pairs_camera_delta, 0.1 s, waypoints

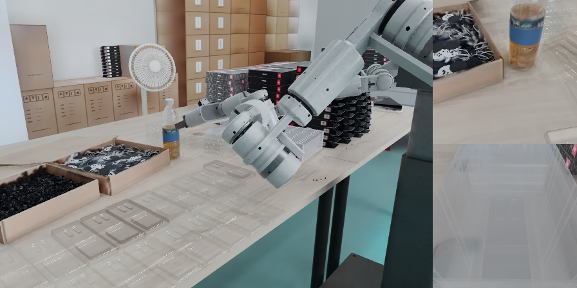R 130 -100 1563, -63 18 75, 72 -22 66, 94. L -78 -66 1163, -56 17 81, 78 -19 59, 94. Camera 478, 0 -95 -31

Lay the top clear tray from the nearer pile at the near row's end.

R: position x=+0 y=-5 z=-2 rotation rx=+0.1 ry=+0.6 rz=+0.4 grip=-1 | L: position x=+0 y=+0 z=+0 rotation rx=+0.0 ry=-0.1 rz=+0.0 grip=+1
